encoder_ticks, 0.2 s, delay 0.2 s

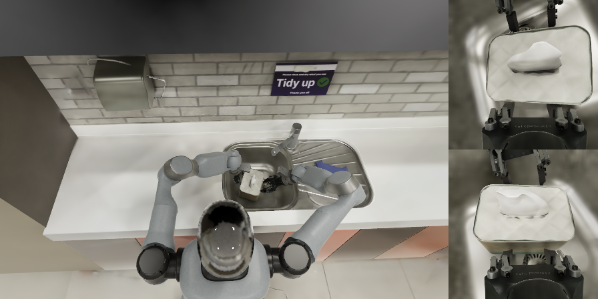R joints -154 -44 66 74 68 7 -32, 519 -249 -137, 21 55 -81, 94 -34 1, 57. L joints 160 91 -83 -58 -49 23 36, 565 -129 -122, 16 -25 -95, -92 31 -24, 57. Camera -193 17 1281, 57 -3 -82, -4 -100 1
293,1549,2804,2891,2826,2128,1684,57,3870,3082,1106,1391,1492,2315,2453,57

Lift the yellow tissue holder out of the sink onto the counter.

374,1585,2801,2960,2823,2087,1663,57,3813,3063,1086,1333,1479,2330,2474,57
